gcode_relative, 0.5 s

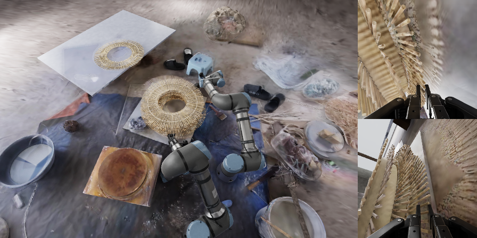R 632 -758 46, 60 69 -40, 8 -55 -83, 16. L 516 -224 48, 77 -47 -43, -15 52 -84, 11. Camera 73 271 1284, 31 -46 -83, -83 -55 -1

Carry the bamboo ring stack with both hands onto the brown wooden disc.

T1 G91 G1 X0.5 Y0.0 Z19.8 A0.0 B0.0 C0.0 S0.0
T2 G91 G1 X0.1 Y0.3 Z20.3 A0.1 B0.1 C-0.4 S0.0
